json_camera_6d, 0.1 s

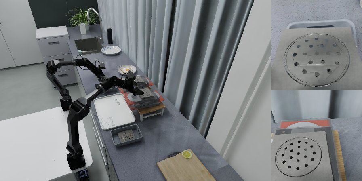R 20 -14 1233, 80 21 56, 38 55 -75, 103. L -278 -107 1601, 54 54 65, 31 59 -75, 100. Camera 977, 0 -81 -59
{"right": {"position": [0.020, -0.014, 1.233], "rotation": [0.468, -0.808, -0.357, 0.377, 0.548, -0.746], "gripper": 0.103}, "left": {"position": [-0.278, -0.107, 1.601], "rotation": [0.783, -0.603, -0.155, 0.306, 0.590, -0.748], "gripper": 0.100}}

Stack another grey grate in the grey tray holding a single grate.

{"right": {"position": [0.020, -0.014, 1.233], "rotation": [0.469, -0.808, -0.357, 0.375, 0.549, -0.747], "gripper": 0.104}, "left": {"position": [-0.276, -0.094, 1.606], "rotation": [0.790, -0.604, -0.110, 0.314, 0.552, -0.772], "gripper": 0.086}}
